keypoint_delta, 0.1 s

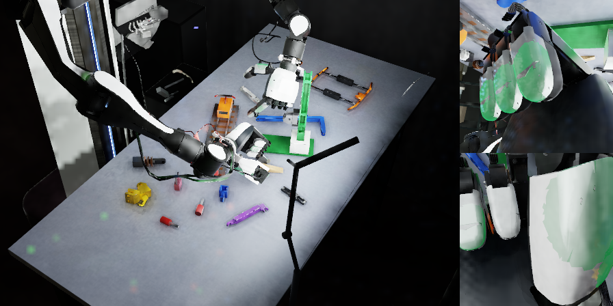R 89 1030 1000, 42 91 -3, -9 1 -100, 31, tips 34 100 73, 35 45 78, 22 75 8, 38 73 -4, 53 71 -16. L 59 973 1237, -90 41 18, 7 53 -84, 95, tips 20 -133 80, 21 -12 85, 19 -74 16, 36 -73 4, 52 -73 -7. Camera 1044, 0 70 71, 100 0 0

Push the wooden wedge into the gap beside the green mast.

R500500500500500504499500496t500500500i500501500 L500500500500500500500500500
